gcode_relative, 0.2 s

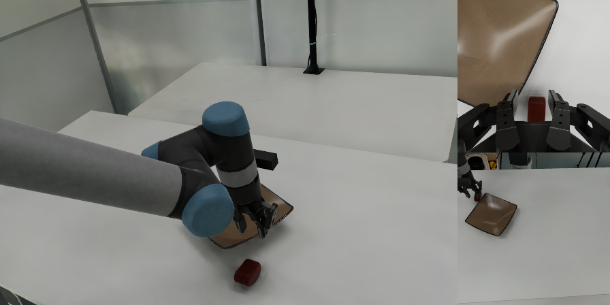R 561 -170 106, 11 1 -99, 10 -100 0, 41. Camera 54 -594 722, 63 56 -53, 59 -80 -15

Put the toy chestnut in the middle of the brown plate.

G91 G1 X-8.4 Y-2.0 Z-2.8 A0.4 B-2.7 C-0.1 S65.8
